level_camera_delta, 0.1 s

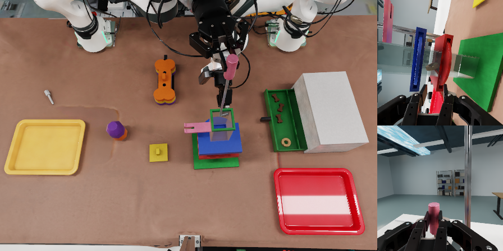R 76 402 289, 25 2 -97, -97 2 -25, 22. L 131 881 387, 4 30 -95, -17 94 29, 36. Camera 1039, -2 93 35, 100 2 0

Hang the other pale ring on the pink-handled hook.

R500500500500500500478 L579499491528489520502
